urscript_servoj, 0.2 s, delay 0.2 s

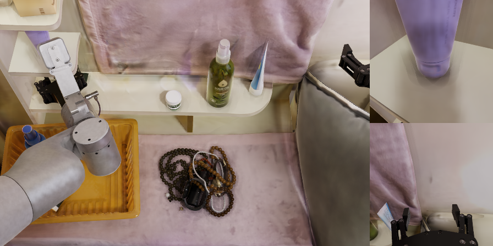R joints 11 8 3 -117 8 53 7, 570 -228 329, 96 12 -26, 13 -99 0, 71. L joints -61 30 95 -64 -94 -20 61, 655 324 135, 81 48 -34, 51 -86 0, 31. Camera 120 56 894, 49 1 -87, 2 -100 0
servoj([0.1878, 0.1395, 0.0529, -2.0424, 0.1330, 0.9183, 0.1300]) # right
rq_move(0) # right
servoj([-1.0652, 0.5219, 1.6583, -1.1122, -1.6423, -0.3415, 1.0579]) # left
rq_move(144) # left

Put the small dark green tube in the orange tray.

servoj([-1.0301, 0.4966, 1.6119, -1.0498, -1.6165, -0.3262, 1.0239]) # left
rq_move(147) # left
